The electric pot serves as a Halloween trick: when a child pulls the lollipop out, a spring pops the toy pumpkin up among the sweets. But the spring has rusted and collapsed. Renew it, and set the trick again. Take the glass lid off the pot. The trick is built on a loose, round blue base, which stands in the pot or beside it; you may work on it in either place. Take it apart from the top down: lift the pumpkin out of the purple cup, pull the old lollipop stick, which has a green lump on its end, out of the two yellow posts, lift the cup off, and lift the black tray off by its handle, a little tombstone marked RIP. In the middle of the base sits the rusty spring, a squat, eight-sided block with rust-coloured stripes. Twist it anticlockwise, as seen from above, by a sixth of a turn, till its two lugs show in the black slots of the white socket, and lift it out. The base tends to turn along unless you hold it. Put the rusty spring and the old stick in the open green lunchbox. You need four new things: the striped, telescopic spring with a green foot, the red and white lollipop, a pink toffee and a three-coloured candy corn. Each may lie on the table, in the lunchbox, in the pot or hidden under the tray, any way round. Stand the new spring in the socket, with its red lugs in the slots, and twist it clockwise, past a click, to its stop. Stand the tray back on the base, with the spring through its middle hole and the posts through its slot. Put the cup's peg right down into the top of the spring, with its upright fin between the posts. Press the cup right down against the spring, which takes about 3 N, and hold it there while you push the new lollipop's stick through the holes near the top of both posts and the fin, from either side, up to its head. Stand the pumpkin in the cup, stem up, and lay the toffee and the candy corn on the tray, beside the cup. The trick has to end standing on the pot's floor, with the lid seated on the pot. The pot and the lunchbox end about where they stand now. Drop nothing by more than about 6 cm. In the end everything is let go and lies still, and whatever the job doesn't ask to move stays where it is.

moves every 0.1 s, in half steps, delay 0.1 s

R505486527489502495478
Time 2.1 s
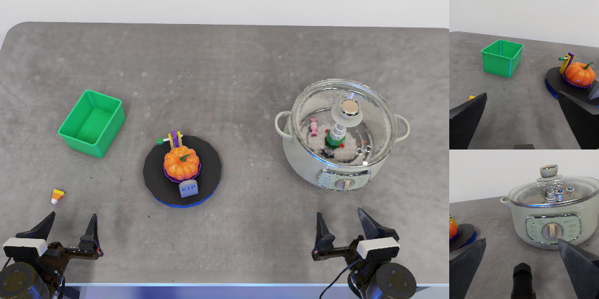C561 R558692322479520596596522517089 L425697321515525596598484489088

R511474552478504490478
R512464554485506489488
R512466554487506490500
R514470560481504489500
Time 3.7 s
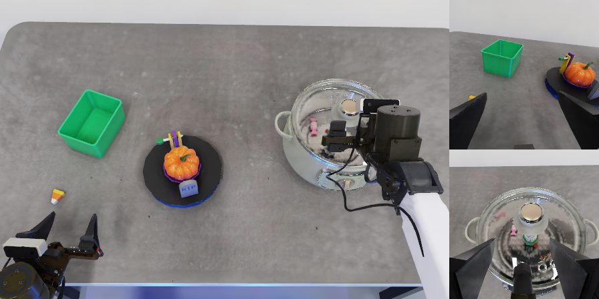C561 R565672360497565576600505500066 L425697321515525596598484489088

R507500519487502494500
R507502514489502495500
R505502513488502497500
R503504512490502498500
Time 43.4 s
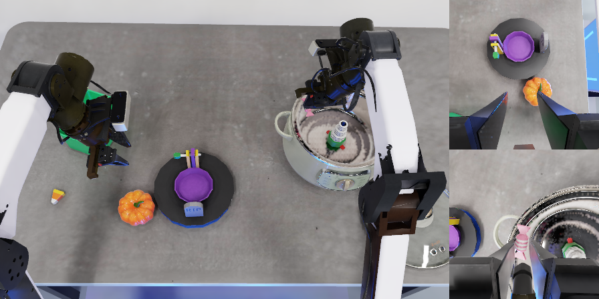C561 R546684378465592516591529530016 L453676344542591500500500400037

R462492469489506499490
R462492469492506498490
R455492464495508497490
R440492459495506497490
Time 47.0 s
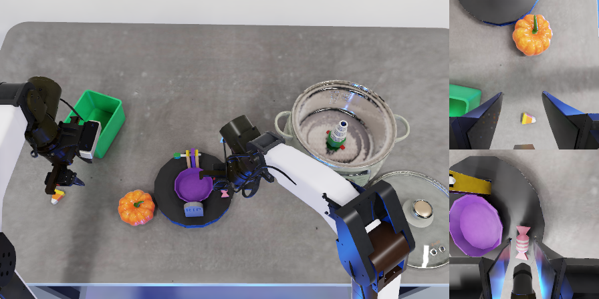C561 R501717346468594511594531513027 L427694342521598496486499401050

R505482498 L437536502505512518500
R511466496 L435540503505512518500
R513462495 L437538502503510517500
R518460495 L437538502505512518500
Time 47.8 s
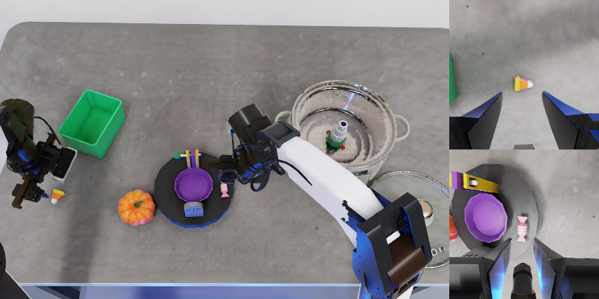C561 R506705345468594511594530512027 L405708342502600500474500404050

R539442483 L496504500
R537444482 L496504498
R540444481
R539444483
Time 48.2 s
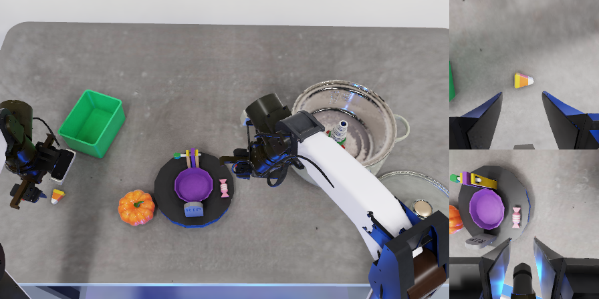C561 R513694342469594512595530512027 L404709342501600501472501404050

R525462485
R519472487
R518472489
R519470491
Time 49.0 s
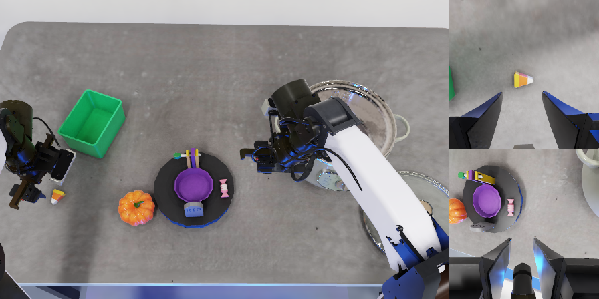C561 R521682339469594511595530512027 L404709342500600501472501404050

R509484495
R509486495
R507486494
R503490495
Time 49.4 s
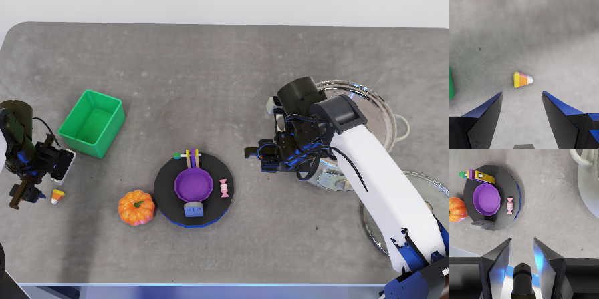C561 R523679339469594511595530512027 L404709342500600501472501404050

R499494497
hold
hold
hold
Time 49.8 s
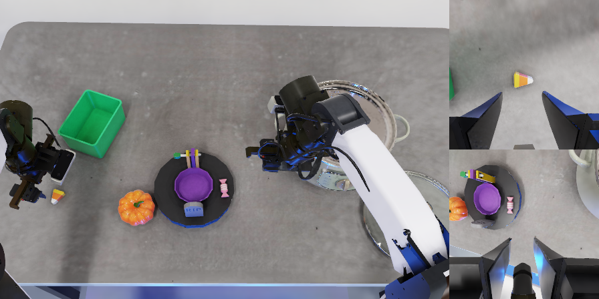C561 R523679339469594511595530512027 L404709342500600501472501404050

hold
hold
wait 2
L500522500500502500500
L497542501500504500500
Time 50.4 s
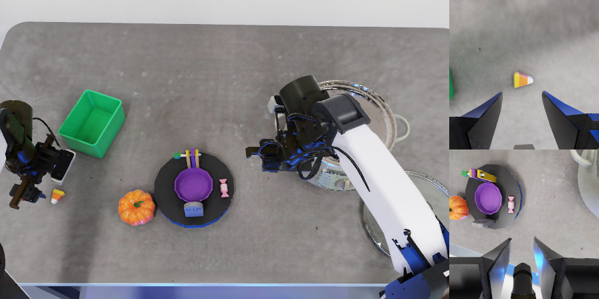C561 R523678338468594511594530513027 L404709342500600500472500404050

L496536503
L497528505502504501500
L500526504
L499528502
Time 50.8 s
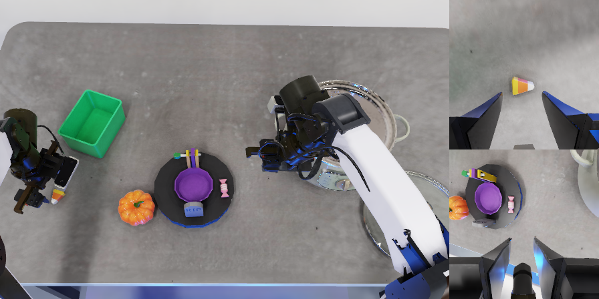C561 R523678338468594511594530513027 L403716342500600500470500405050

L500516504
L500512504
L501514503
L502516501
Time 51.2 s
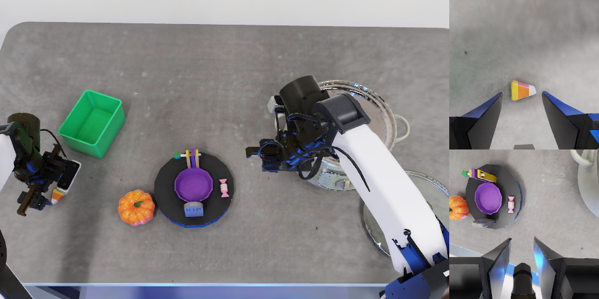C561 R523678338468594511594531513027 L403720342500600500470500405050

L502516501
L501512503
L501510503
L502510501
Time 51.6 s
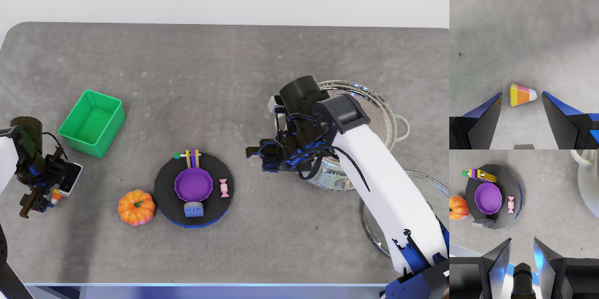C561 R523678338468594511594531513027 L403723342500600500470500405050

L502506501
hold
L502500501500502500460
L502500501500502500460
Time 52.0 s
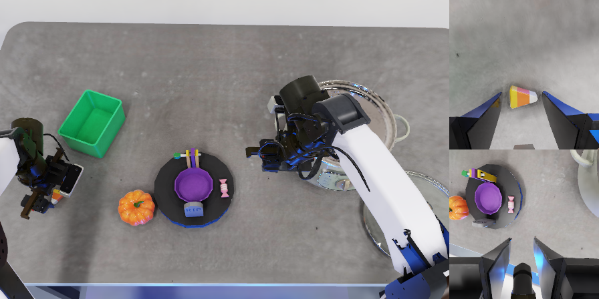C561 R523678338468594511594531513027 L403724342500600500470500405043

L502500501500500500464
L502500501500500500468
L502500501500500500468
L502500501500500500468
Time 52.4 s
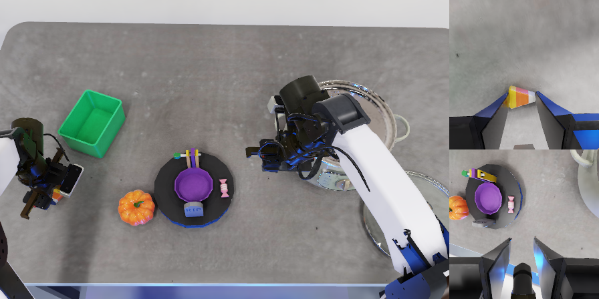C561 R523678338468594511594531513027 L403724342500600500469500405033

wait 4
L500472500
L500446500
L530430496500494500490
L561432493498490499490
L575448491496488498490
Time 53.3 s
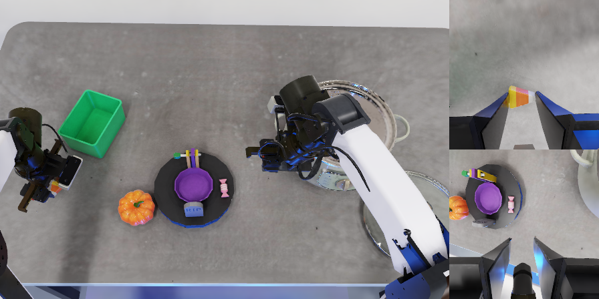C561 R523678338468594511594531513027 L407715343499600501470501405033

L570462493498484499490
L567470494498482499490
L544478496500486500490
L546486497500488500490
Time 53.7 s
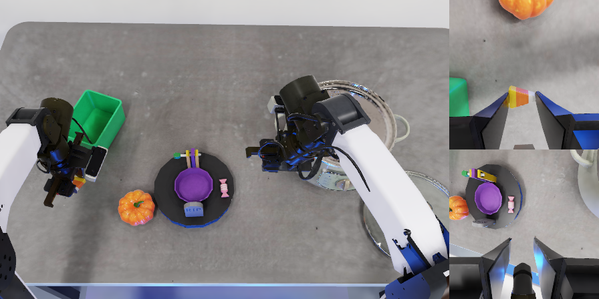C561 R523678338468594511594531513027 L421708343500600500477500403033

L558490498500486500490
L575490500501486498490
L547494498500488500490
L547498500500488500490
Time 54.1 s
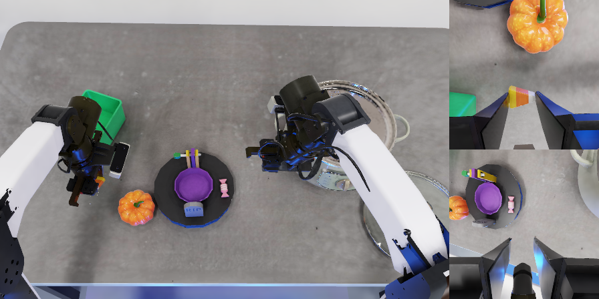C561 R523678338468594511594531513027 L432706343500600500482500402033

L559498501500486500490
L575498500500486500490
L548498500500488500490
L546498501500488500490
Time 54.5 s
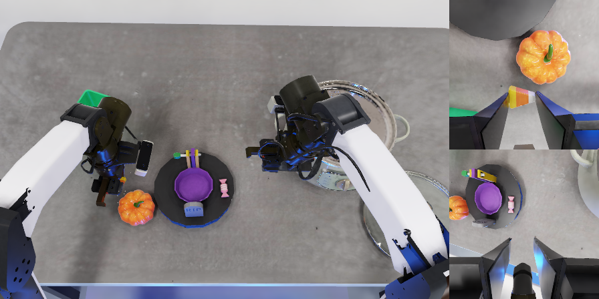C561 R523678338468594511594531513027 L444706342501600500488500401033

L556496502502486501490
L575496500502486501490
L548498500500488500490
L546502501500486500490
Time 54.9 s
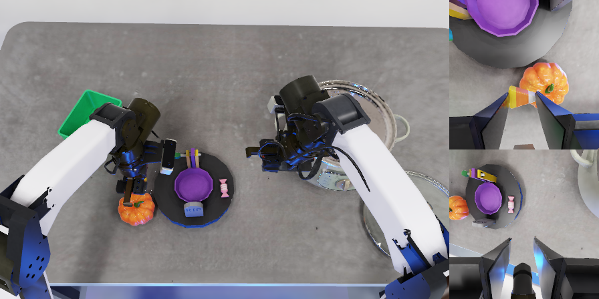C561 R523678338468594511594531513027 L456706342500600500494500400033

L556502504500484500490
L565502502501486498490
L538502500500490500490
L517516501500494500490
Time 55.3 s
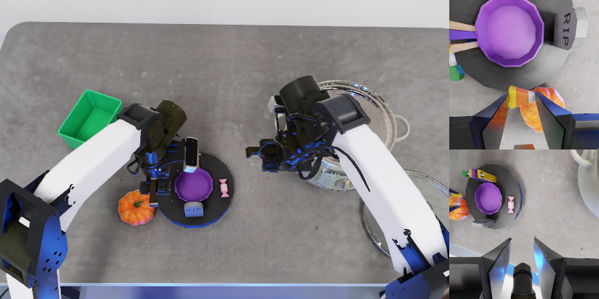C561 R523678338468594511594531513027 L466707342500600500501500400033

L507528503
L509532504
L506526505
L505520504
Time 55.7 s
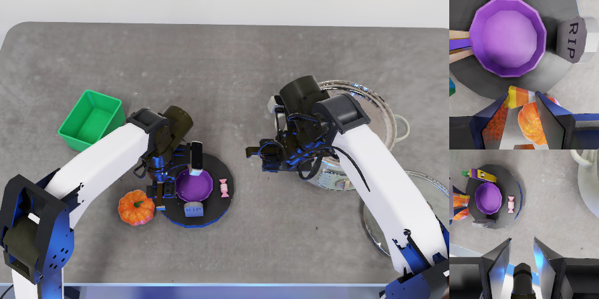C561 R523678338468594511594531513027 L468712342500600499503499400033

L500518504
L500516504
L500516504
L500512504
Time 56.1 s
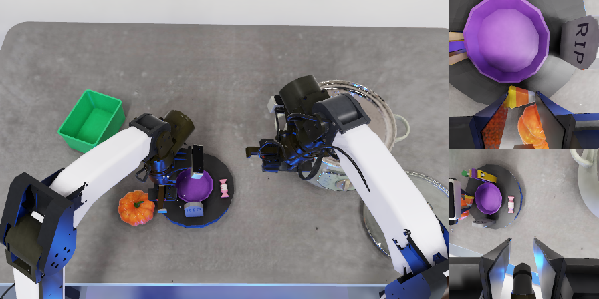C561 R523678338468594511594531513027 L468715342500600499503499400033

L500510504
L500510504
L500508504
L498504504
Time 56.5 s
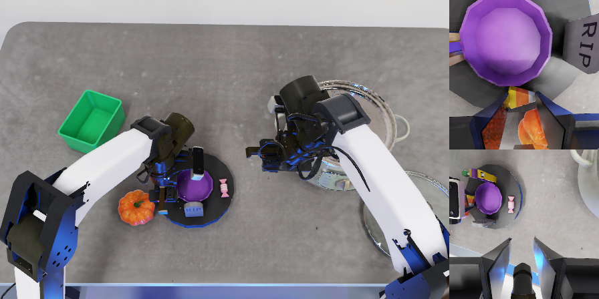C561 R523678338468594511594531513027 L468717342500600499503499400033

L498500504503498499514
L498500504502498501512
L498500504502498501509
L498498504
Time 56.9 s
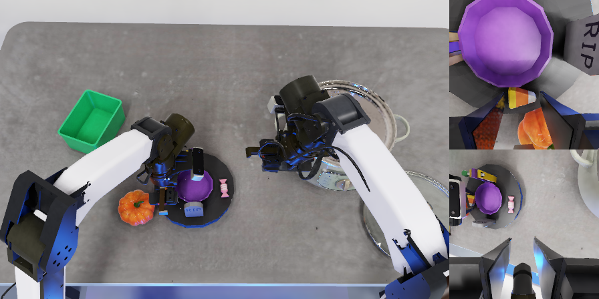C561 R523678338468594511594531513027 L468718342500600499503499400043

hold
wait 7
L500474500
L500450500
L500434500500500500487
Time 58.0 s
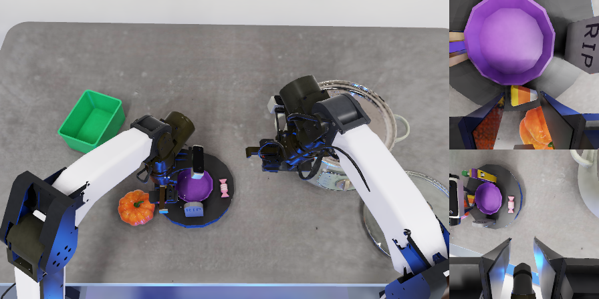C561 R523678338468594511594531513027 L468715343500600500504500400043

L498432499498502499487
L503432528496504485492
L509430557496506470500
L513438572497506463500
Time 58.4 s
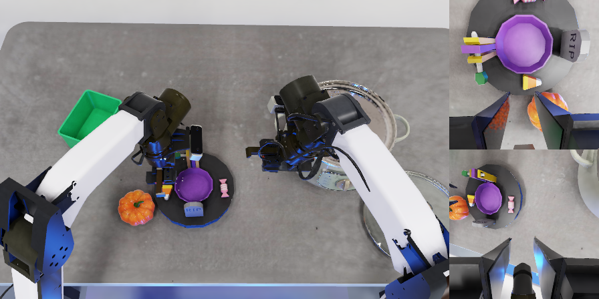C561 R523678338468594511594531513027 L469700349507600502504502400031

L518444566495510464500
L513470533493508477500
L506494501493506490500
L507506490495504497500
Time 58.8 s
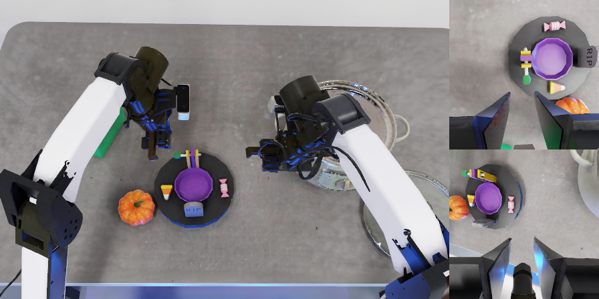C561 R523678338468594511594531513027 L471691361525597503502502400030

L507506494
L507506494
L507504494
L504504495
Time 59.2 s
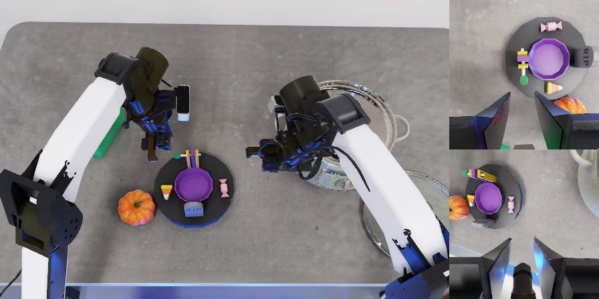C561 R523678338468594511594531513027 L471691360526597501502501400030

L502504496
hold
hold
hold
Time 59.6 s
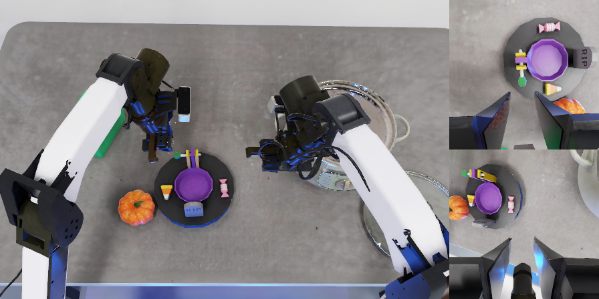C561 R523678338468594511594531513027 L472692359526597500501500400030

hold
R490514507493514497473
R480526515485526493473
R475536517478534490487
R476534513476538489500
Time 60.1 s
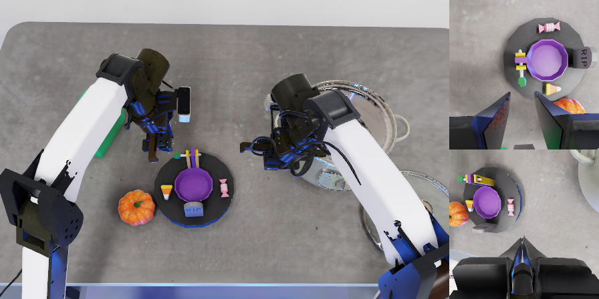C561 R520681340471595508596529503000 L472692359526597500501500400030

R477536516477538492500
R474540519477538492500
R472542518477538494500
R471542515474538494500
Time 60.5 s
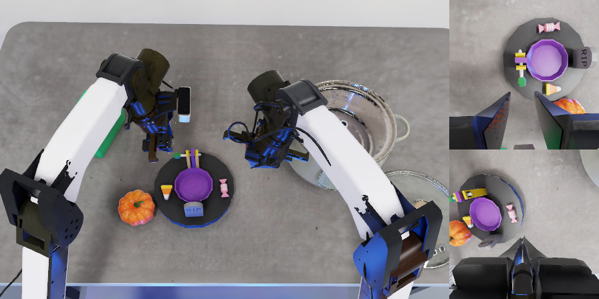C561 R515688344476597501595524478000 L472692359526597500501500400030

R471540515473538496500
R472540513473538496500
R473538512474538499500
R473538512474538499500
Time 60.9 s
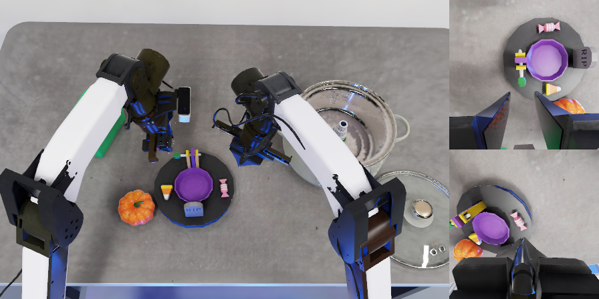C561 R509695349476597492587517454000 L472692359526597500501500400030

R470540512473536501500 L503522504
R473540512473536501500 L508544506500496500500
R473540512472538503500 L510550507
R474540514473538505500 L512542508
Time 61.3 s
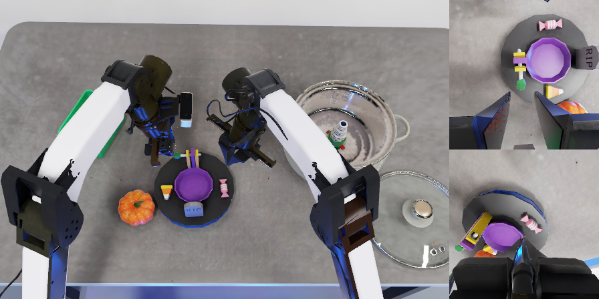C561 R503701352471594483574511434000 L473698359526597499501499400030

R477538511473538505500 L510534507
R477536511475538506500 L510530507
R483544508483524503500 L506522507
R489550506491512500500 L502512505
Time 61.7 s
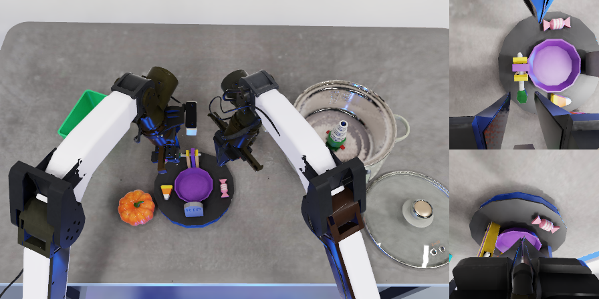C561 R498708355463590477557503418000 L475705359526596500501499400030

R495544502496504498500 L498508504
R498538499 L498506504
R499534497 L498504504
R499530497 L499502502
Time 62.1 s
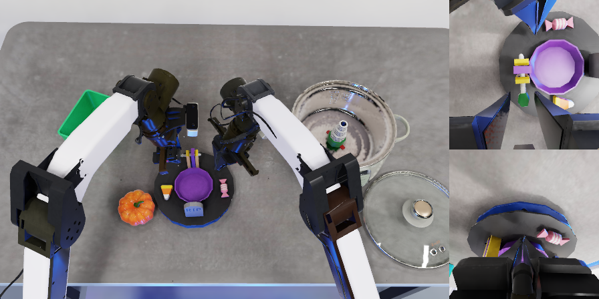C561 R497715355462589477555502416000 L475706360527596500501500400030

R499524497 L499502502
R500518496 L496502503
R500520496 L496502503
R500524496
